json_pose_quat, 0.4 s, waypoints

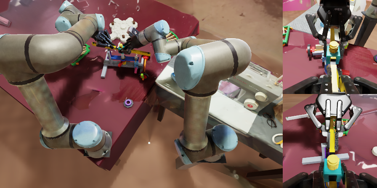R 532 193 181, 17 74 -65, 98 -22 1, 33. L 545 254 189, -18 -70 -69, -98 22 3, 12. Camera -198 44 975, 47 3 -88, 3 -100 -1
{"right": {"position": [0.532, 0.193, 0.181], "rotation": [0.259, -0.708, -0.570, -0.327], "gripper": 0.033}, "left": {"position": [0.545, 0.254, 0.189], "rotation": [0.316, 0.580, -0.714, 0.234], "gripper": 0.012}}

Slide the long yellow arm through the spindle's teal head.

{"right": {"rotation": [0.258, -0.707, -0.572, -0.327], "gripper": 0.000}, "left": {"position": [0.545, 0.248, 0.191], "rotation": [0.315, 0.578, -0.714, 0.237], "gripper": 0.000}}
